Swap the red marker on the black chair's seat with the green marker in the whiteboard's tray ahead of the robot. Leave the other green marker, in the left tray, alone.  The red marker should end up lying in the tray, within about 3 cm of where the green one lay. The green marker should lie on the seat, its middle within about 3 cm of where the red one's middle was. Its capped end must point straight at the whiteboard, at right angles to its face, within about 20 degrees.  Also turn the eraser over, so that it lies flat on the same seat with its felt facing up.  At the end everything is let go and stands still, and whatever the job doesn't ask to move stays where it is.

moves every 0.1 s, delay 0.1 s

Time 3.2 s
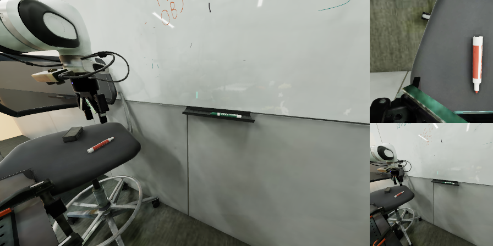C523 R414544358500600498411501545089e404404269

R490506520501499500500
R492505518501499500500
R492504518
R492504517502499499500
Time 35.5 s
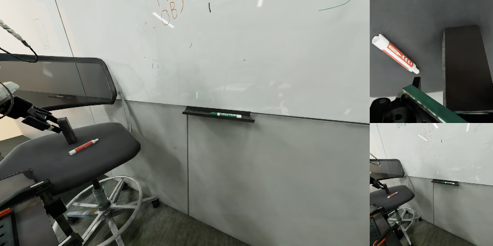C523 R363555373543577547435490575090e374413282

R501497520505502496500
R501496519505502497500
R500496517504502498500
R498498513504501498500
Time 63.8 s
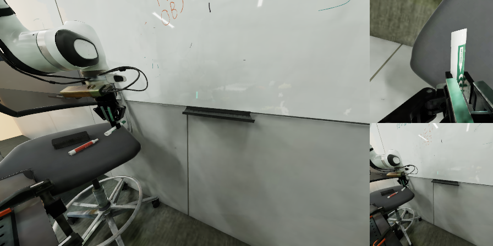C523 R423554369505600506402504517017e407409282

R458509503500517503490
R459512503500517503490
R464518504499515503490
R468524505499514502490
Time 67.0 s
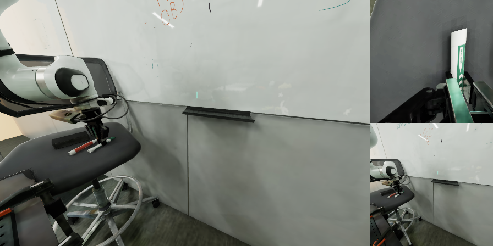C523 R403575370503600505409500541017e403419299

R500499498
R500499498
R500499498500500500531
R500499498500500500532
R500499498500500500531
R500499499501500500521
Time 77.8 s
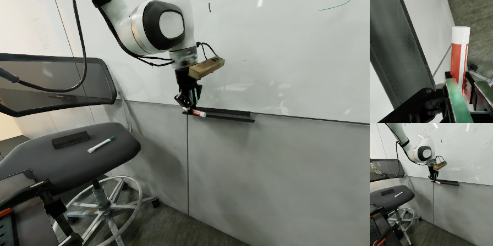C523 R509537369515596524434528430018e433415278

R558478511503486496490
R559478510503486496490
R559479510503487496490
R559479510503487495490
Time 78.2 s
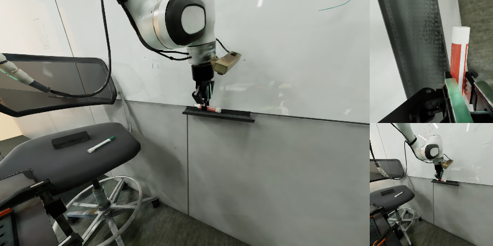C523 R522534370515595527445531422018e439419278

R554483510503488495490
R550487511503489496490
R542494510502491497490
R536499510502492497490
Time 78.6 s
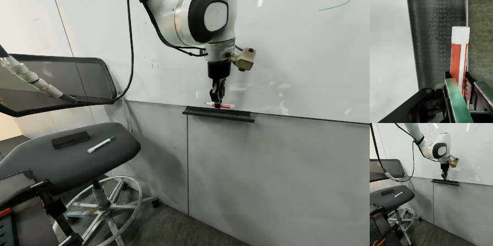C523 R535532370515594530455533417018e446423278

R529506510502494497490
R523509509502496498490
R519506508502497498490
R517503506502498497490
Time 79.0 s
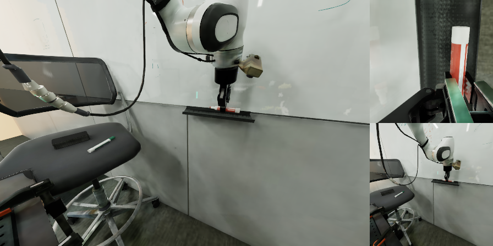C523 R540537372513594531459533415018e451428279

R516499505502499497490
R515496504502499496490
R515495504502500496490
R515495503502500496490
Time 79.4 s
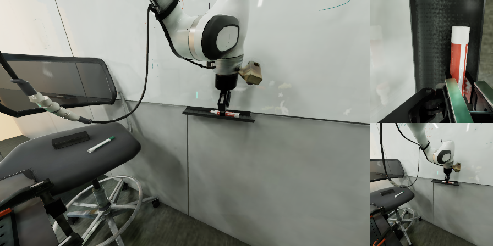C523 R540541372511594531460533414018e453431280

R514494503502500496490
R514496502502500496490
R514498501502500496490
R513499501502500496490
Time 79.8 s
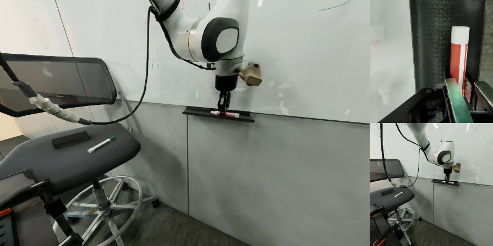C523 R540542372512594531460533415018e453431280

R513498501502499496490
R512498500502499496490
R512498500501499496490
R512498500501500496490
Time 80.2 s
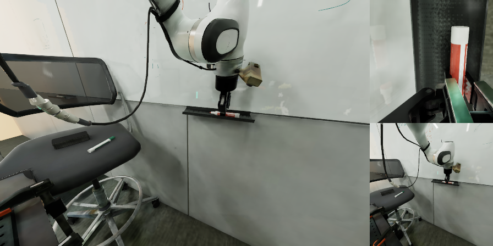C523 R540542372512594531460534415018e453432280

R512498500501500497490
R511498500501500497490
R510499499
R510499499
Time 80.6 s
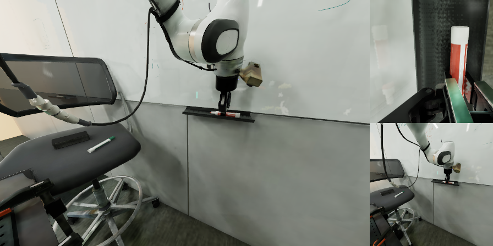C523 R541542373513594532460535415018e454432280

R509499499
R506499499
R504499500
R503499500
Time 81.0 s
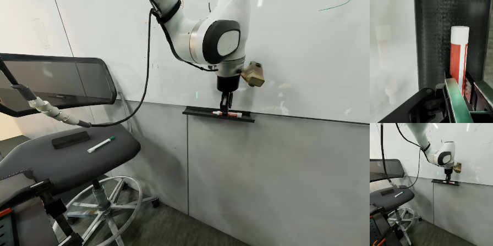C523 R543542372514593533461536415018e454432280

R503499500
R502499500
hold
hold
hold
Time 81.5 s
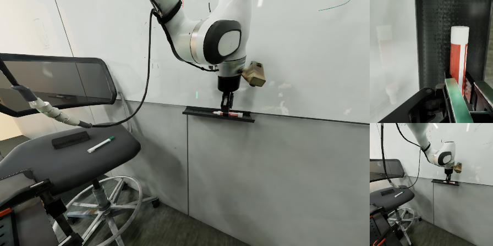C523 R543542372515593533461536415018e454432280

hold
R500499501500500500514
R500499501500500500512
R499499501500500500512
hold
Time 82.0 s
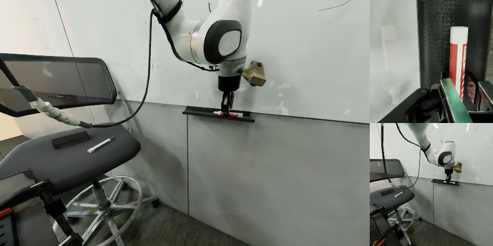C523 R544542372515593533461536415028e454432280

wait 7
R498486498
R497471496
R493458492
R489446487
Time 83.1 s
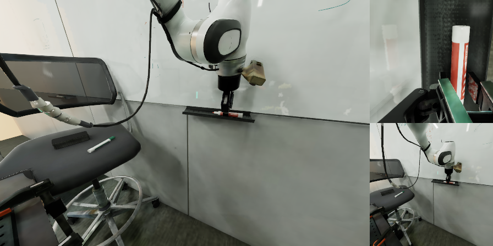C523 R544540373515593533462536415030e453431280

R484440482
R478441477
R473444474
R471446472
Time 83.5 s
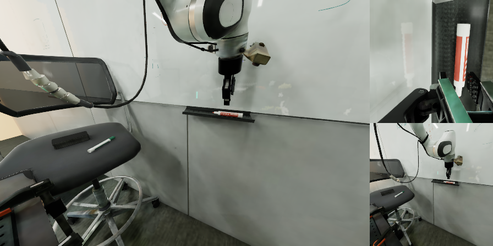C523 R542527371516593533463536415030e449425277

R475460477
R480474482
R485486487
R489493491
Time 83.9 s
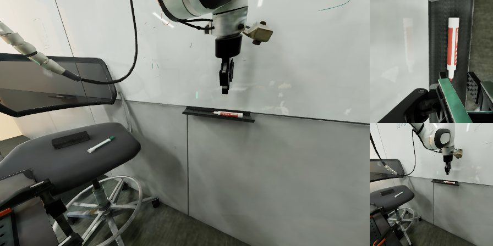C523 R538516367516593532462536415030e442418273

R491495493
R493493494
R495492494
R496492495
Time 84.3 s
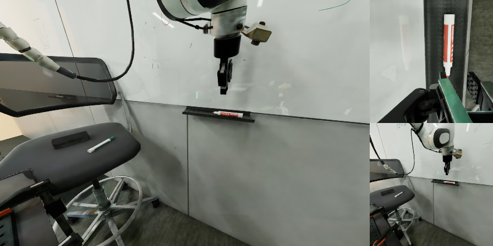C523 R537516366515593533461536415030e441417272

R497495497
R497498499
hold
R500502501
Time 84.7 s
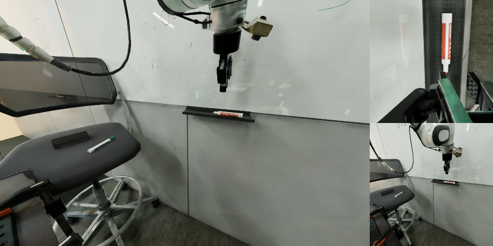C523 R535514364515593533461536415030e440416271

R502502501
R503501501
R503501501
R503501501
R503501501
R502501502
R502501502
R502501502
R502501502
R502501502
R502500502
R502500502
R502499502
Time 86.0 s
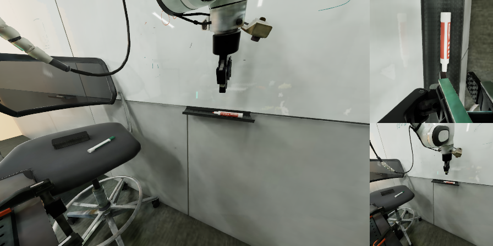C523 R535515364515593533461536415030e440416271

R502500501
R501500501
hold
hold
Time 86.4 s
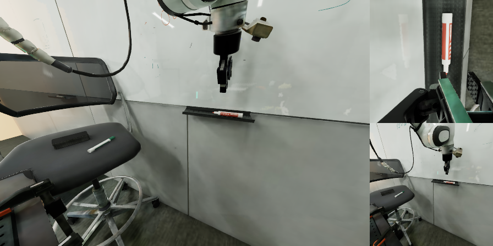C523 R536515365515593533461536415030e440416271

done
